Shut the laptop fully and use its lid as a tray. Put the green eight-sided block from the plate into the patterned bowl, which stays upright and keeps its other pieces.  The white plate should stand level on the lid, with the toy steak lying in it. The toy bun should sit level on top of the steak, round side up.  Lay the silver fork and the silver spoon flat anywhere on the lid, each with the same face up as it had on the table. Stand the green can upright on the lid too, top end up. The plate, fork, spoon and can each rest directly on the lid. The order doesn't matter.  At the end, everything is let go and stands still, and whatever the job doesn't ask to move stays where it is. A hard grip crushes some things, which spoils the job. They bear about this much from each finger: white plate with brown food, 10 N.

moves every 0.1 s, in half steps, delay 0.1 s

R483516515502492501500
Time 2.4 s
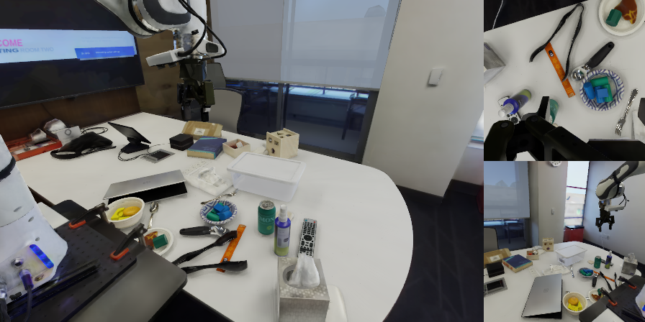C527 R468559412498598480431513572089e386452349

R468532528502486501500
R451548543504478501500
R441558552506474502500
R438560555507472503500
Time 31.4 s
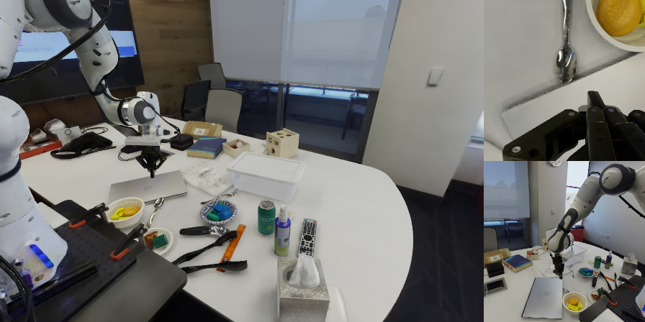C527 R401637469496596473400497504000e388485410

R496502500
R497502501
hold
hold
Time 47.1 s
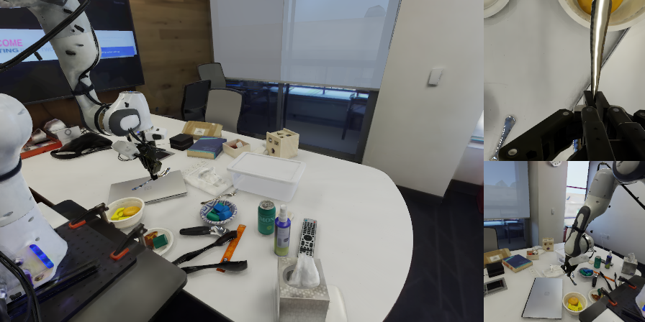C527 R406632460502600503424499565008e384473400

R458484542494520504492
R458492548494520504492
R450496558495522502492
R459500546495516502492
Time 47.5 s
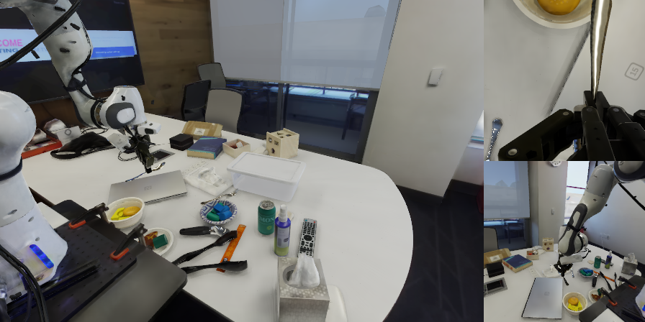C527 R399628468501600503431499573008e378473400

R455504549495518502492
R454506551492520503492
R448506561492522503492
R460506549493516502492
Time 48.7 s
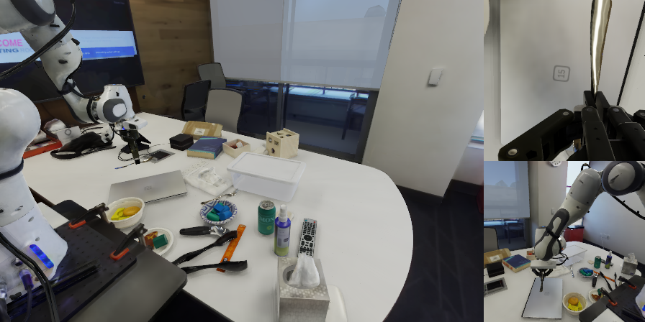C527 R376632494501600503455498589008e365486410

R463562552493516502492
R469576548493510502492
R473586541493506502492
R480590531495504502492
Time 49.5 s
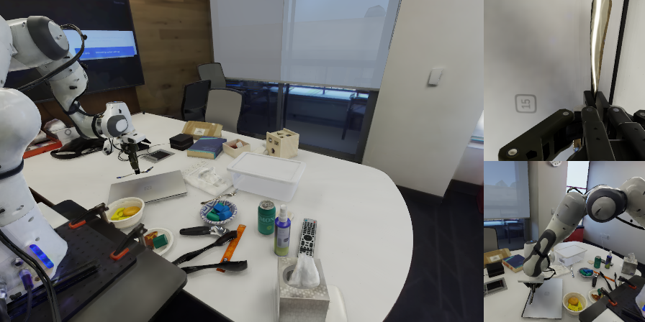C527 R368652504503600501461500592008e359506419

R496536509498502506492
R497530507498504506492
R499524508500504506492
R498518506499504508492
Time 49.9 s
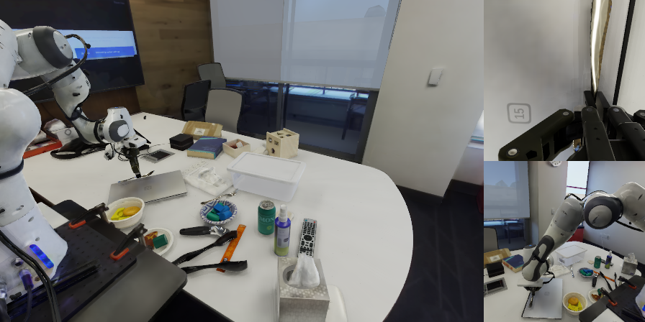C527 R368657505503600501461501592008e359511421

R500518506499504508492
R500518504500502506492
R500520504500502506492
R499516504500502506492
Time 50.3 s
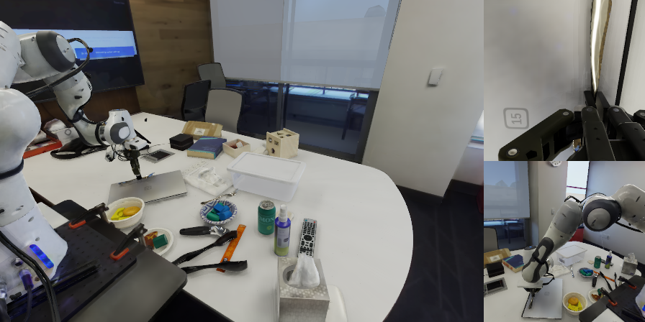C527 R368660505503600500462501592008e359513422

R499512504500502506492
R499506504500502506492
R499504504500502506492
R500502504
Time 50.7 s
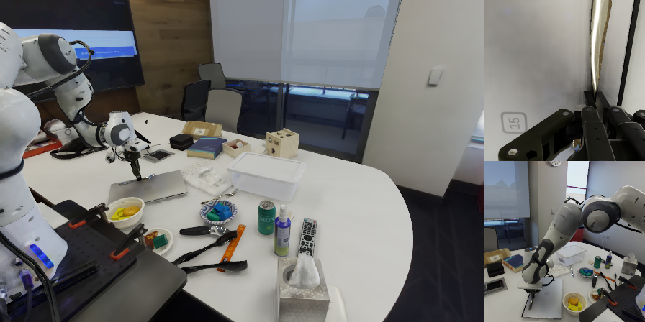C527 R367661505502600501462500593008e360514422

hold
hold
hold
R497500497
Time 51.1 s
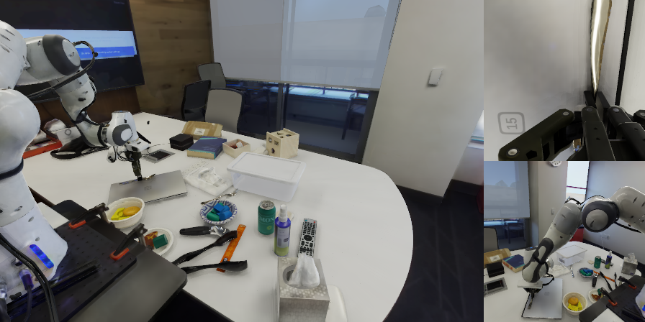C527 R368662506500600501463499593008e361515423

R497500497
R500500496
R500500496
R500500496
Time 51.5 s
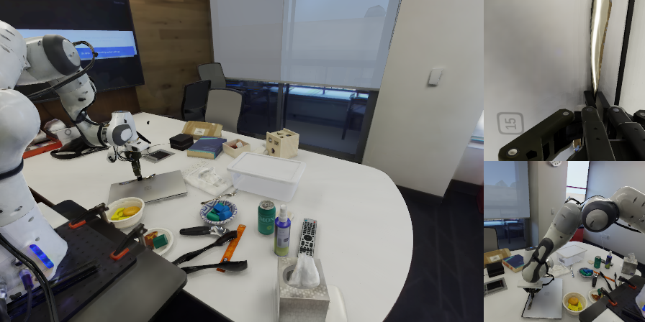C527 R367662506500600501462499593008e361515423

R500500496
R500500496
R500500496
R500500496
R500500496
R500500496
R500500496
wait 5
R503500499498500499516
R503500499498500499516
R503500499498500499515
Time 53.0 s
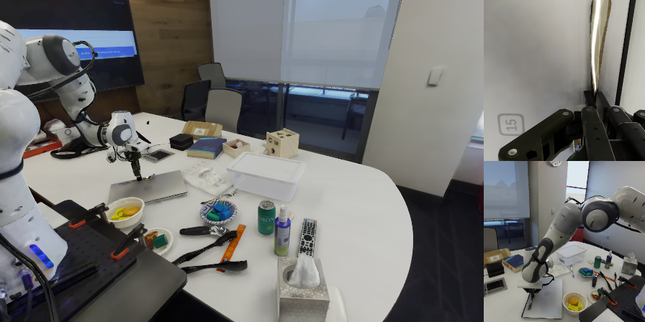C527 R367662505500600500462500593013e361515423

R503498503501500498506
R502496505
R502496505
R502498505
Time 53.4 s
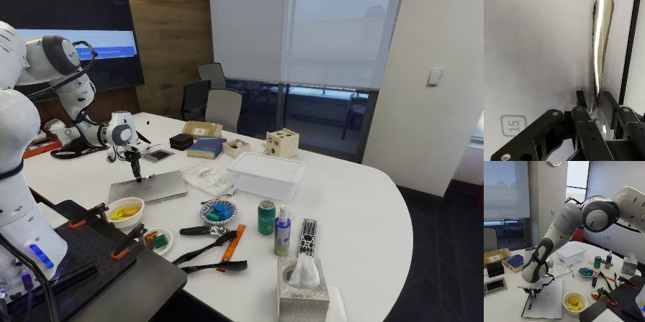C527 R367662505500600499462501593024e361515423

R502498505
R500498504
R500498504
R500498504
R499472504
R499446502
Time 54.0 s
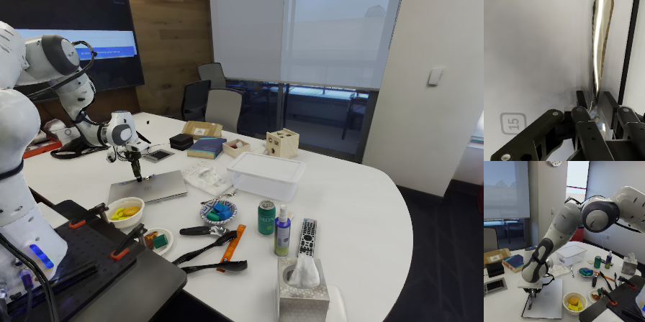C527 R367662505501600500462501592024e361514422

R515418472501502503500
R534400436499502504500
R547418402495502507500
R552440387495500509500
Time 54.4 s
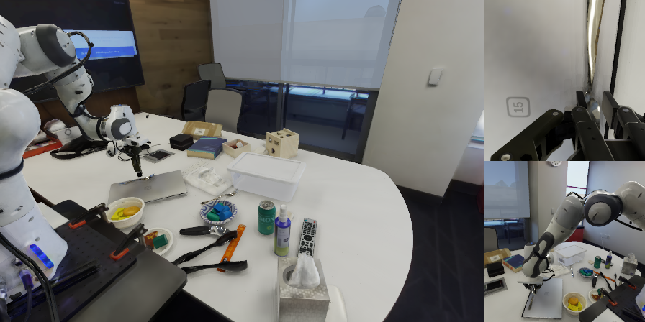C527 R370653504501600501463500593024e362508421

R552462383496500509500
R534476408499498508500
R528484412501498509540
R525486413502498511540
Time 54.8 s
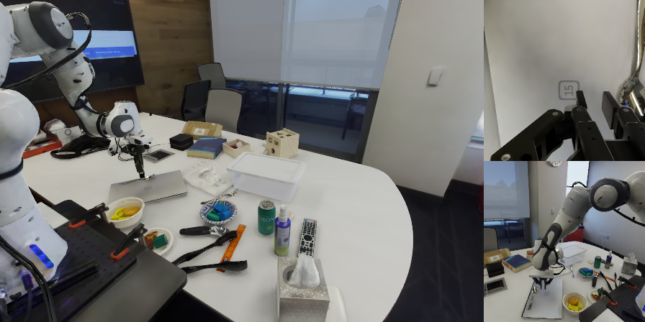C527 R379649491499600497465502594025e367497417

R532486407502498511538
R526484422503496510528
R528482423503496510518
R529480421503496510508
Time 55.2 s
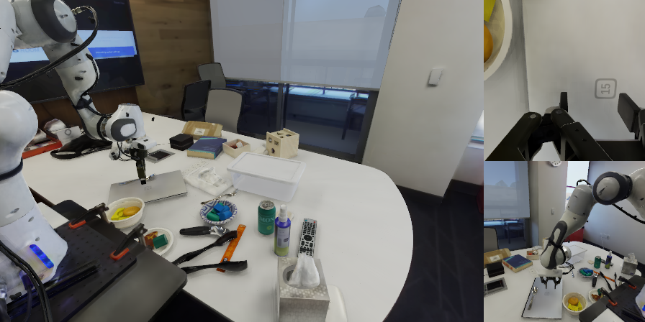C527 R385649480496600496465502594060e372492415

R532482412503498510500
R526482428503498508500
R526482427503498508500
R528482423503498508500
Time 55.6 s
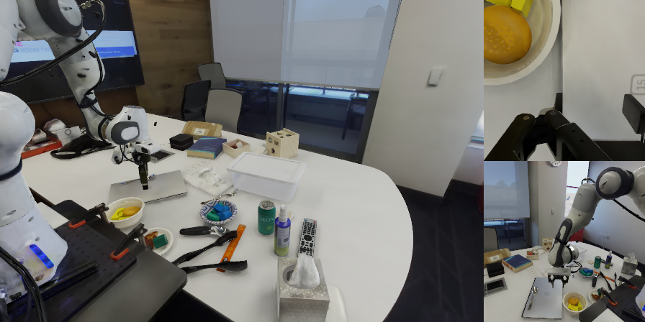C527 R391649470493600495465502594064e379488413

R533482416503496508500
R525482430504496506500
R528480429504496506500
R529480425504498506500
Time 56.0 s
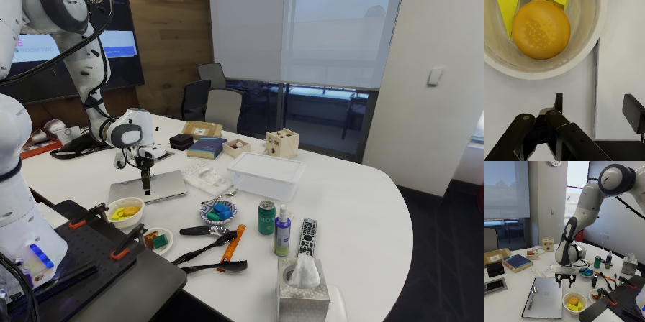C527 R396649460490599494466502594064e385486411

R534482419503498508500
R526482433504498506500
R531482432504498506500
R532482429504496506500
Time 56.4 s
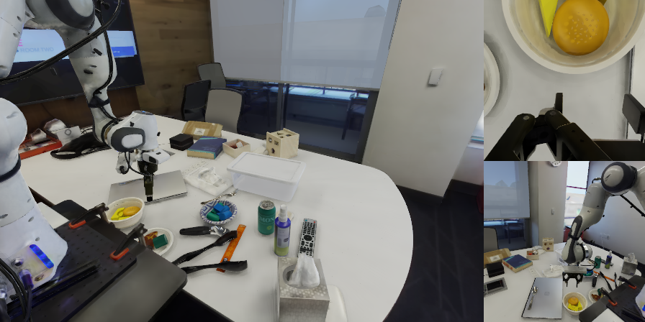C527 R403649448487599493466502594064e392483407

R535482421504496506500
R527482435505496504500
R530482434505498504500
R529482432505498504500
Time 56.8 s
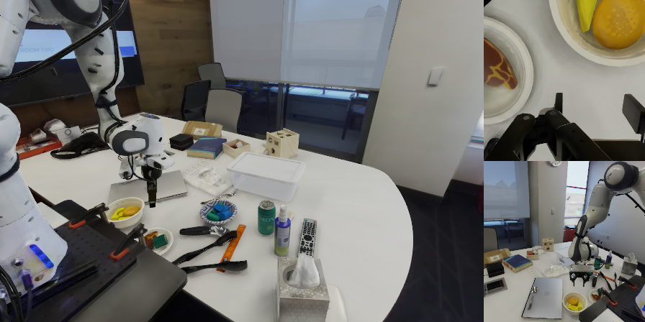C527 R409649438484598492466502594064e399481404

R534482423502498505500
R528484438503496503500
R531482437505496504500
R531484432505496504500
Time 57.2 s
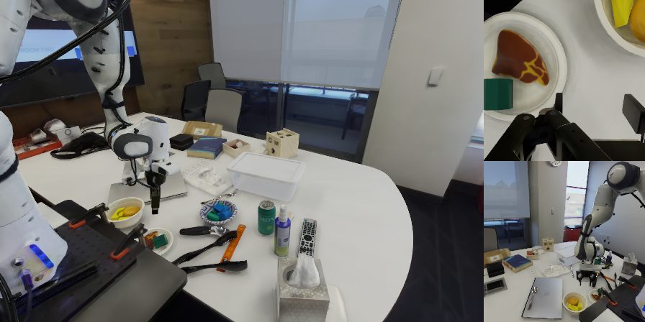C527 R415649428482598491467502594064e406480400

R536484424504496506500
R528484438
R530484439
R527484442503496503500
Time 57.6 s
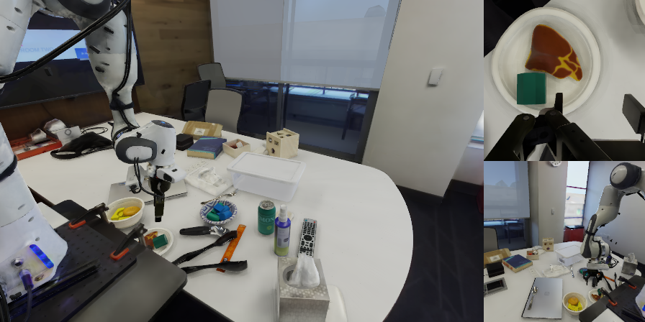C527 R421649417479597491468502595064e412479395

R524484443503496503500
R521484452504496501500
R519488458504494501500
R514492463502494501500
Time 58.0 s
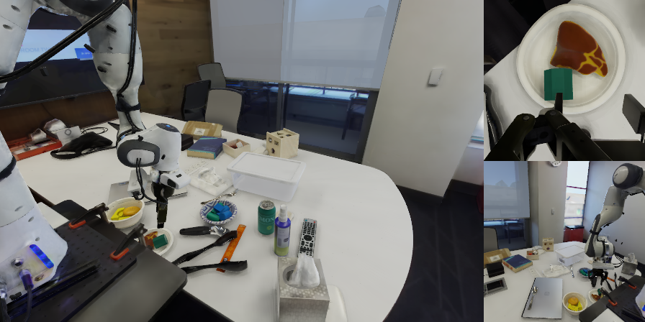C527 R425648410477597491469501595064e416479392

R512494468502494501500
R511496472502494501500
R510496474502492501500
R509496478502492501500
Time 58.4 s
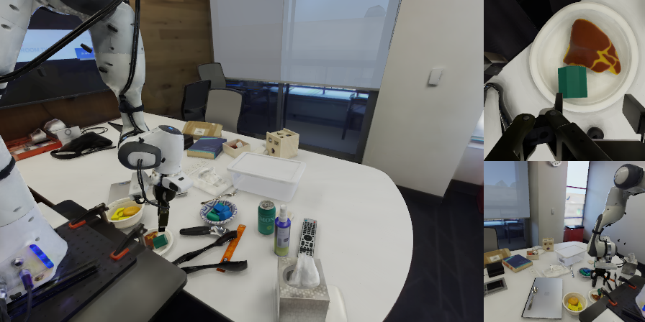C527 R428649406476597491469501595064e418478390

R505502481502494501500
R502508484502494501500
R501512486502494501500
R501512487502494501500
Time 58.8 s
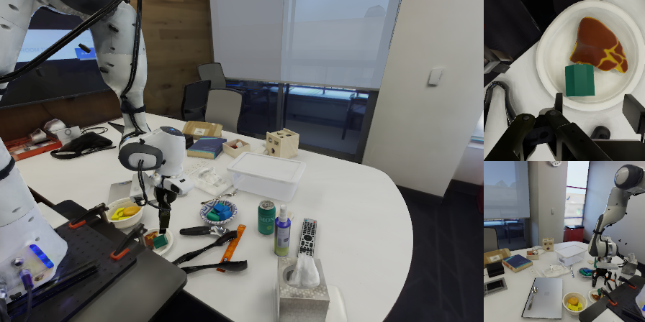C527 R429649404476597491469501595064e419479389

R501510492502494501500
R503506497503494499500
R504504500503492499500
R504504501503492499500
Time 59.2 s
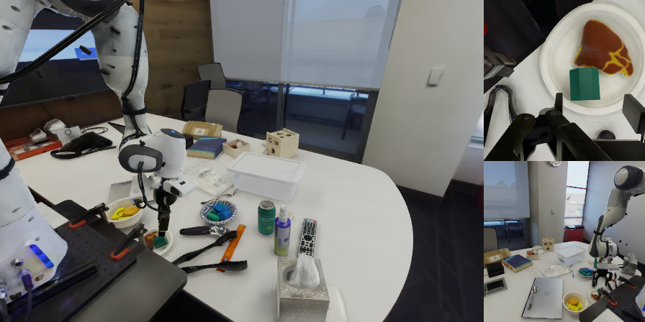C527 R429650402475596490469501595064e420479389

R504504501503494499500
R504504501
R504504501
hold
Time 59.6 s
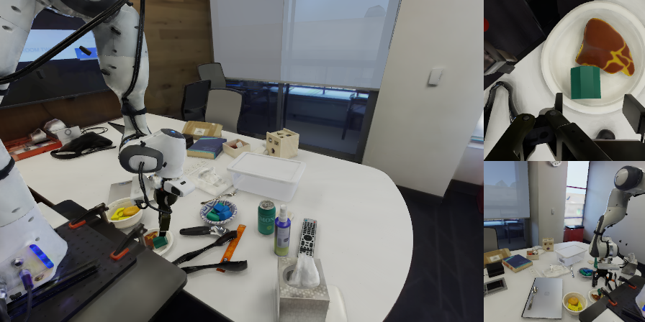C527 R429650402475596490467501594064e421480389

hold
hold
hold
hold
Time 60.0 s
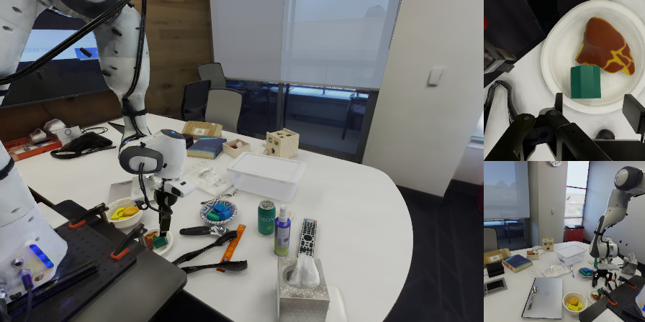C527 R429650403476597491466500594064e421480389

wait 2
R494516498500500500500
R491532496
R490532494500498500500
R490538494
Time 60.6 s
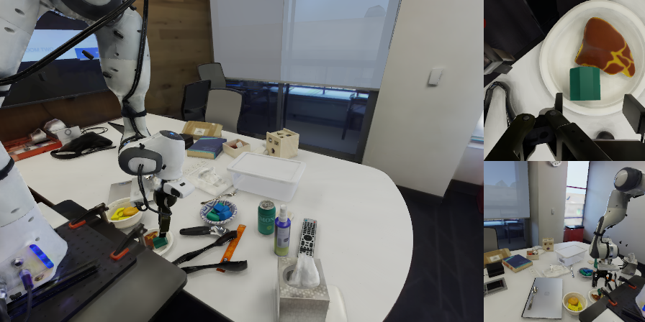C527 R428652402476597491466500594064e422481389

R491536496
R494534498
R496526499
R498522499
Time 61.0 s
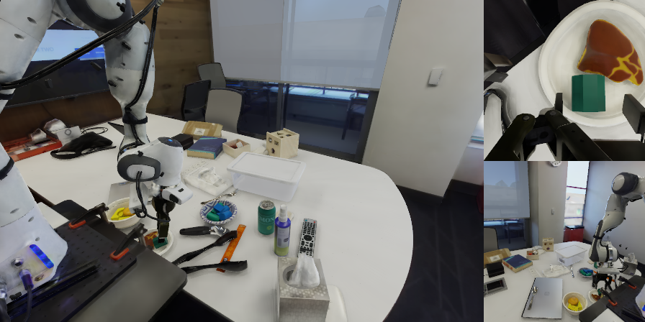C527 R427657402476597491465501594064e425486391

R498520499
R496520499
R496516499
R496516499
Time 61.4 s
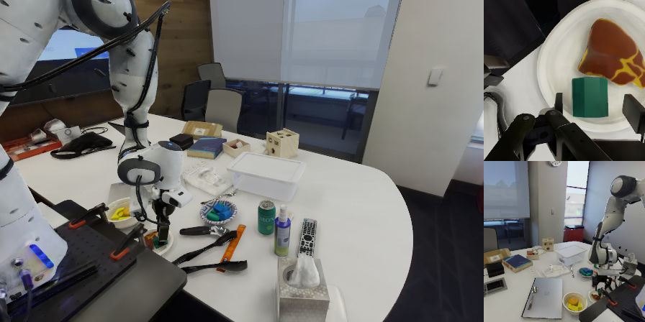C527 R426660401476597491465500594064e427489392

R498516499
R500512500
R500508500
R501504498
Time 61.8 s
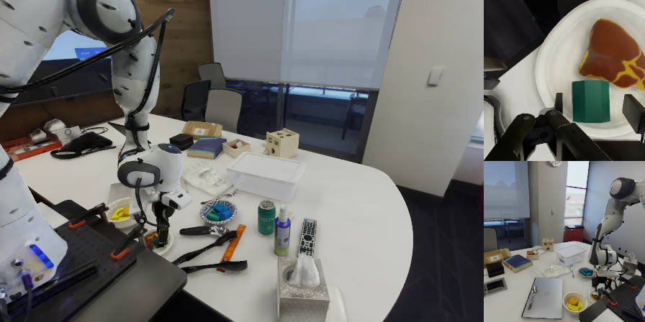C527 R426662401476597491465500594064e428490392

hold
hold
hold
hold
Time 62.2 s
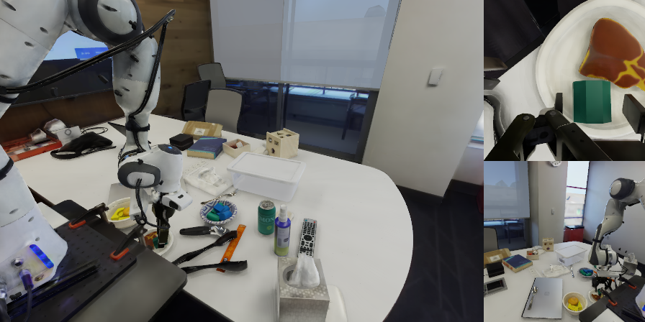C527 R426662401476597491465500594064e429491392

hold
hold
R500500500500500500460
R500500500500500500460
R500500500500500500460
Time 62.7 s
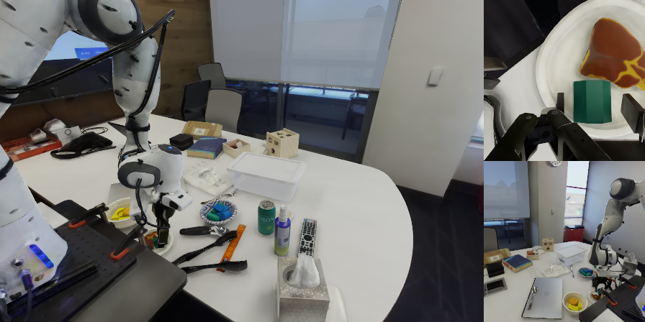C527 R426662401476597491465500594056e429491392

R500500500500500500460
R500500500500500500460
R500500500500500500463
R500500500500500500463
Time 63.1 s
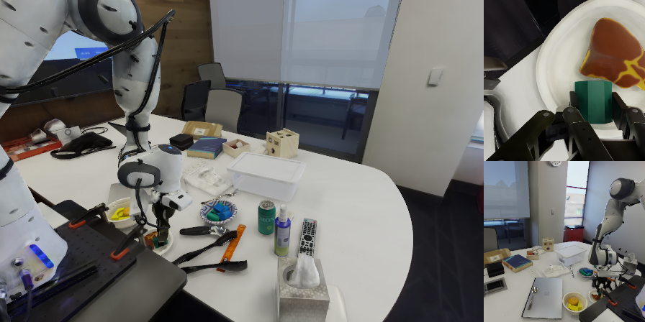C527 R426662401476597491465500594037e429491392

R500500500500500500463
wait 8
R500472500
R500446500
R510402513
R516364519
R529358535497490501490
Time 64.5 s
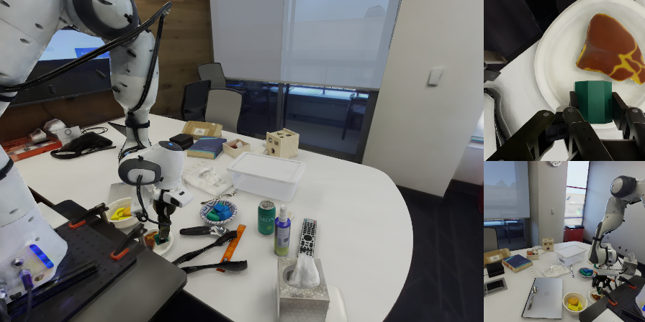C527 R428658403476597492465499594037e426487391

R539366548497482501490
R544398553496470500490
R547428555493464502490
R541456539493468502490
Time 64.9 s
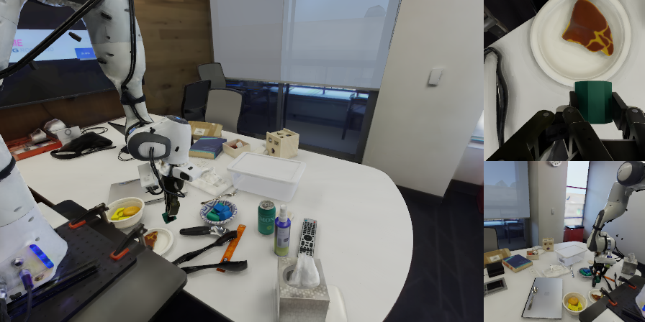C527 R435642412478597491454498589037e415474387

R546476541493470502490
R552486544491468501490
R560490549491466501490
R566496556491464501490
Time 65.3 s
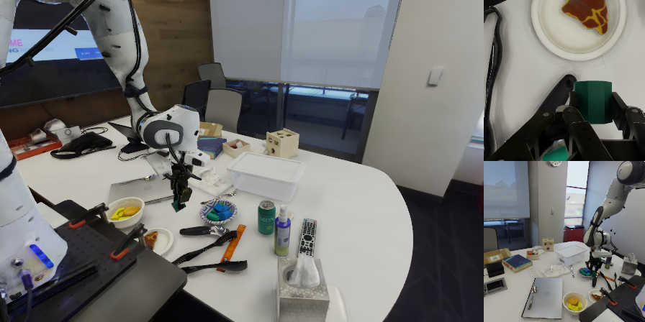C527 R442637421480597488441497581037e413474388

R570500557491464501490
R574502559491462501490
R558504540491472501490
R559506540489470500490
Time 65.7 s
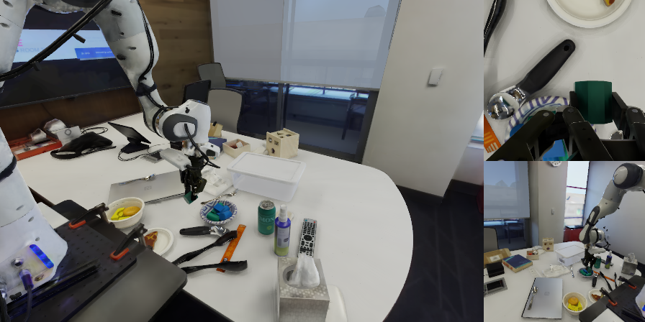C527 R451637431482597486428497570037e415478391

R562506544490466498490
R561504543490468498490
R559516542490472498490
R556528539490474498490
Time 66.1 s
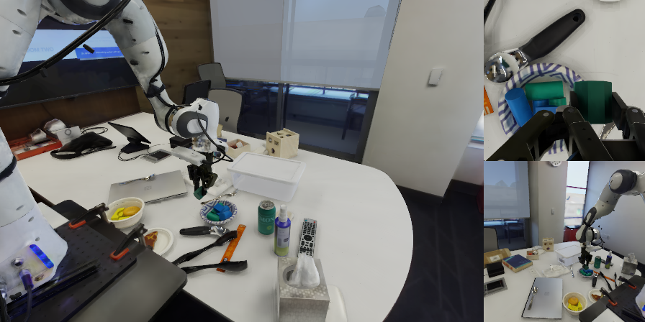C527 R459638439485597484419497559037e418483395

R543550523490482498490
R531562510490488498490
R520560499490492498490
R514554497490494498490
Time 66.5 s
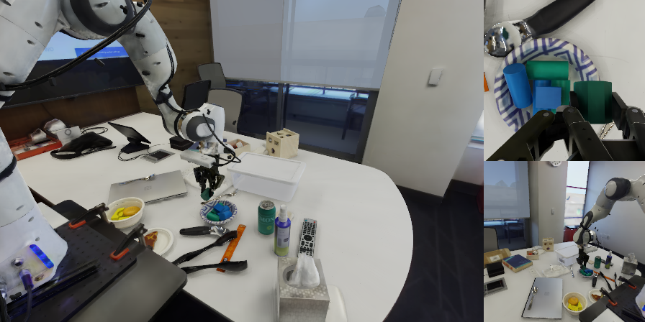C527 R463645444486597482415497552037e421491399

R516542498493496497490
R515532499493496495490
R515524499495496496490
R515520499496496494490
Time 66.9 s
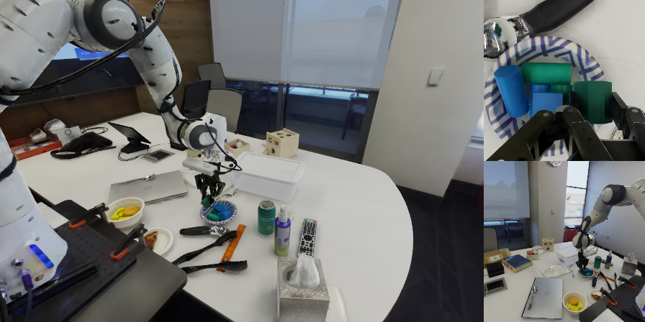C527 R463652443484597480415497552037e423497402

R515512499496496494490
R513512499496496494490
R513512499495496496490
R513514499495496496490
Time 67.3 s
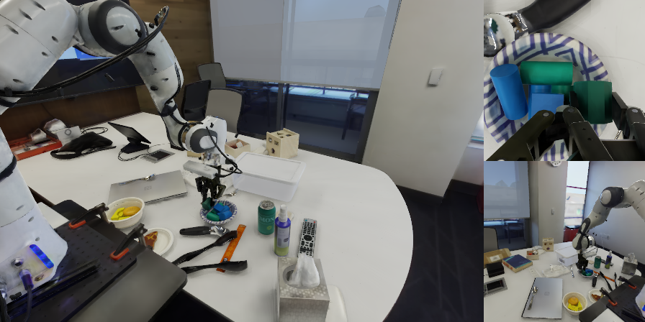C527 R464655443485597480415497552037e424499403

R511512498495496496490
R512508496495496496490
R510504495495496496490
R510500495496496494490
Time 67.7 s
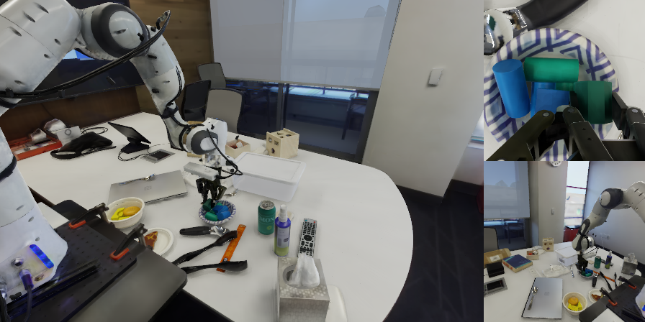C527 R464657444485597480414497552037e424501403

R510498495496496494490
R510496495496496494490
R510496497
R508496497
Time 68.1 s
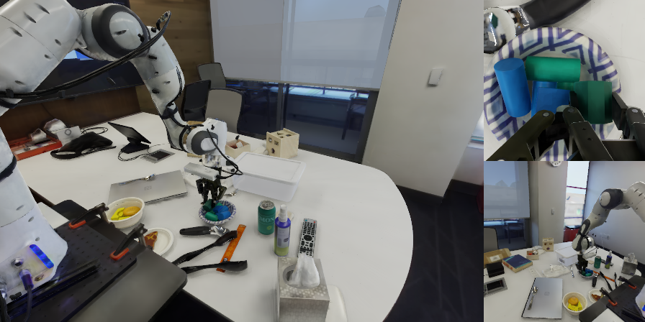C527 R464657443486597479413498550037e424501403

R507496498
R505498498
R503498497
hold
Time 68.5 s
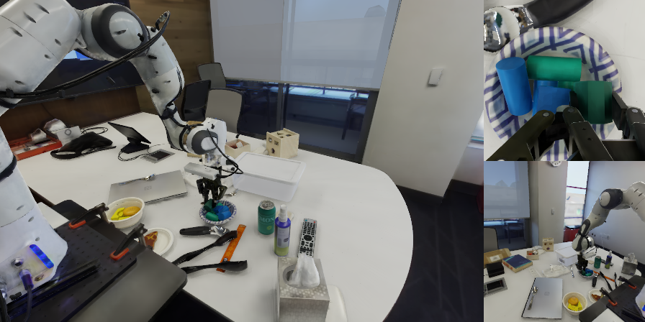C527 R465657443487597478413500550037e424501404

hold
hold
hold
R500498500499500502514
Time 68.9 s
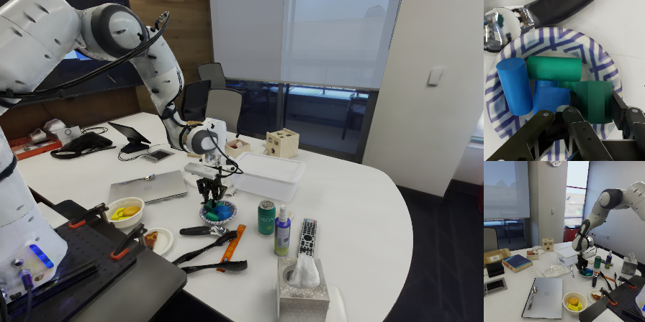C527 R465657443488597478414501550037e424501404

R498498499499500502512
R498498499499500502512
R498500499499500502507
hold
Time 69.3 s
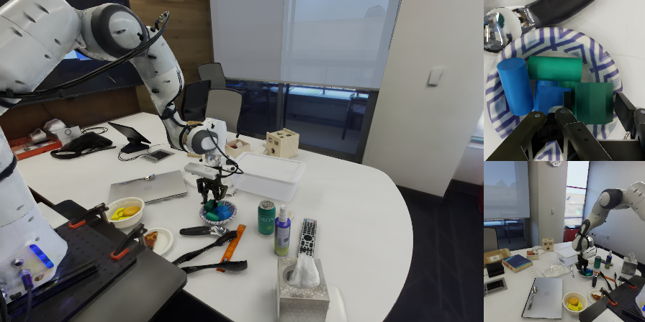C527 R466657443488597478414501550049e424501404

hold
hold
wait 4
R497474501
R499450502
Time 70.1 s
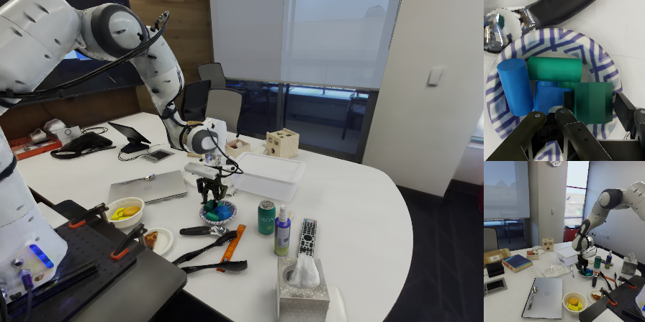C527 R465657443487597477414501550049e424501404

R504422517503504499500
R508400529505508498500
R507414537508520495472
R506438541514534492472
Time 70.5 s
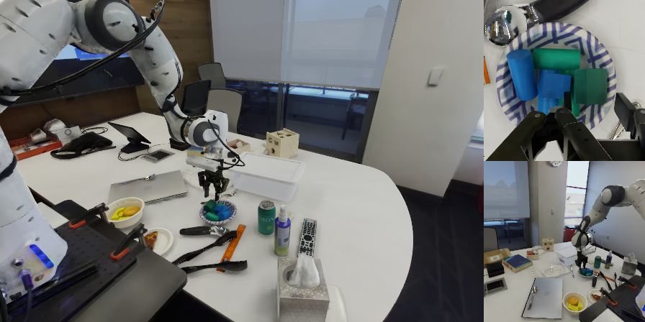C527 R468648447488597479414501552048e423497402

R501466548516542491475
R501484554518546492486
R505496564520548488500
R511500571520550486500
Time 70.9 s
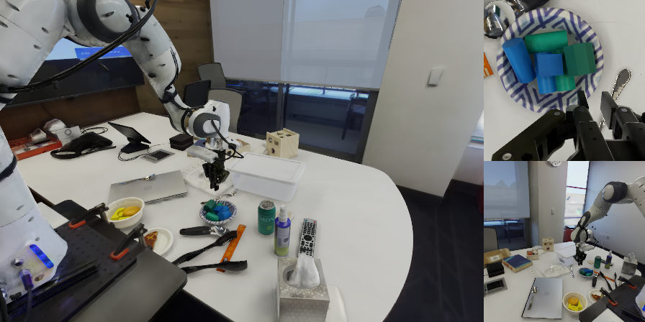C527 R470642453489598487426501567021e421493401

R515506572520550486500
R517512571520550486500
R518522563520546486500
R519530555518540488500
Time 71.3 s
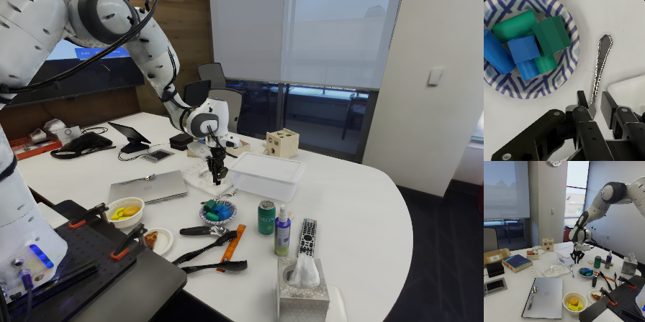C527 R472641462492600496442499581022e421494402

R518536543513528490500
R515538534509518493500
R515536527507510494500
R514532525506508496500
